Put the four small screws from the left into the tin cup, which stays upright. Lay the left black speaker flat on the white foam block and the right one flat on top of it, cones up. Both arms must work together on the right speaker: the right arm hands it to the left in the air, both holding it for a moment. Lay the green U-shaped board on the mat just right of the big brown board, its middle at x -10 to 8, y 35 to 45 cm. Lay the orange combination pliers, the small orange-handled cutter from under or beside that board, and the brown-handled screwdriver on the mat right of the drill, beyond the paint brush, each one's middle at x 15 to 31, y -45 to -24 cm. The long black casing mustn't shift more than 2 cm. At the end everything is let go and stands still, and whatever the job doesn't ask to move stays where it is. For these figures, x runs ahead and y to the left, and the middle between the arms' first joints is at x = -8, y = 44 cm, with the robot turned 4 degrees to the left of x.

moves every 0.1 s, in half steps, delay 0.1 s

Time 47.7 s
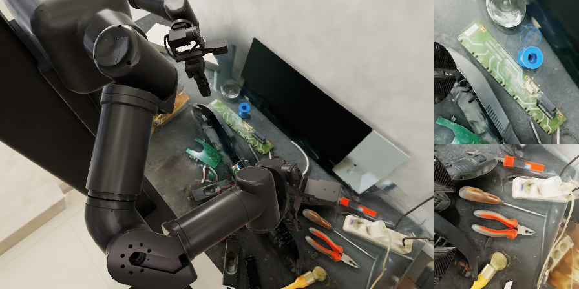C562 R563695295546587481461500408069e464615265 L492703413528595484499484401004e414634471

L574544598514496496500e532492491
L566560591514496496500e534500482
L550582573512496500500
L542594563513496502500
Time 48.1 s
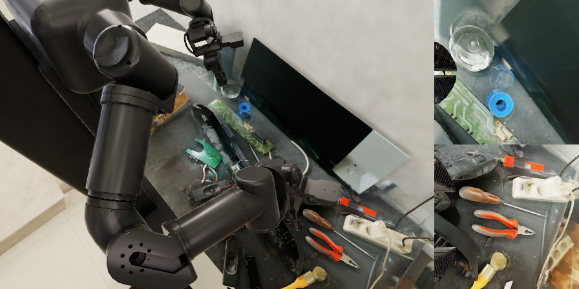C562 R563695295546587481461500408069e464615265 L508713432532595494502493400004e421632470

L531586540510498501500
L520576525505500501500
L512550512
L505528504
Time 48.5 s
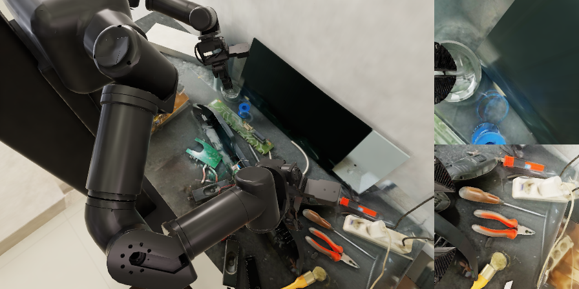C562 R563695295546587481461500408069e464615265 L513730440531595500503499400004e427633465

L506510499
L502502496
L502498496
L502498496
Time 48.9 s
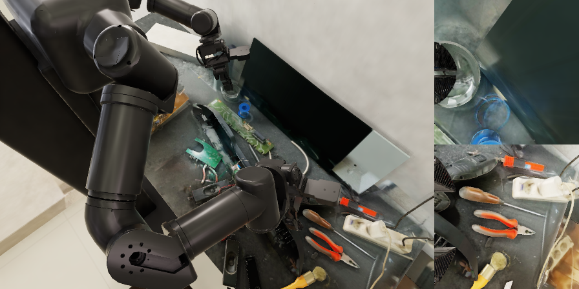C562 R563695295546587481461500408069e464615265 L514732441531595500503499400004e428633463

L502498496
L502498496
L502498496
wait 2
L500498500502500499514
L500498500502500499511
